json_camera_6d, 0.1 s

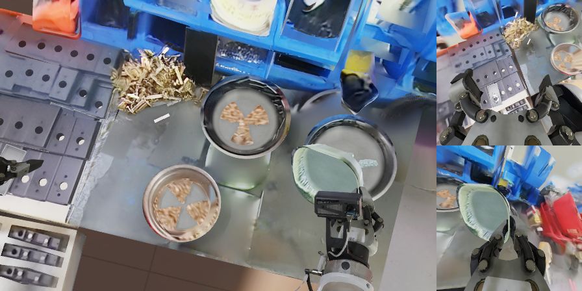R 254 86 825, 29 -78 56, 91 3 -42, 3. L -371 -10 843, 47 -45 76, 80 58 -16, 121. Camera 1021, 0 -30 -95
{"right": {"position": [0.254, 0.086, 0.825], "rotation": [-0.312, -0.631, -0.710, 0.906, 0.028, -0.423], "gripper": 0.003}, "left": {"position": [-0.371, -0.010, 0.843], "rotation": [0.366, -0.682, -0.633, 0.801, 0.578, -0.159], "gripper": 0.121}}

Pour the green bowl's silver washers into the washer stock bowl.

{"right": {"position": [0.240, 0.100, 0.825], "rotation": [-0.171, -0.704, -0.690, 0.946, 0.078, -0.314], "gripper": 0.000}, "left": {"position": [-0.371, -0.010, 0.843], "rotation": [0.366, -0.682, -0.633, 0.801, 0.578, -0.159], "gripper": 0.121}}
